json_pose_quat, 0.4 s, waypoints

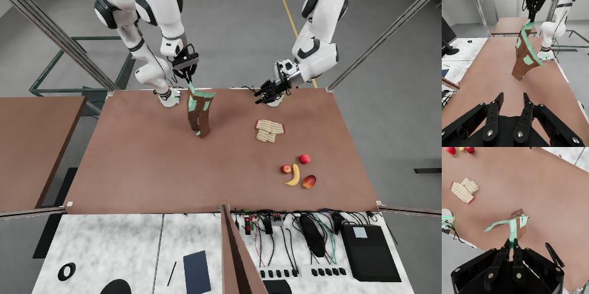R 280 -186 514, 4 4 -100, 47 -88 -2, 11. L 357 205 456, 1 -70 -71, -100 -1 0, 51. Camera 877 -12 1040, -35 1 -94, 1 100 0
{"right": {"position": [0.280, -0.186, 0.514], "rotation": [0.016, -0.970, -0.243, -0.023], "gripper": 0.011}, "left": {"position": [0.357, 0.205, 0.456], "rotation": [0.269, 0.657, -0.650, 0.270], "gripper": 0.051}}

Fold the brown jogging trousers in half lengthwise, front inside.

{"right": {"position": [0.337, -0.145, 0.572], "rotation": [0.029, -0.995, -0.093, -0.027], "gripper": 0.000}, "left": {"gripper": 0.050}}
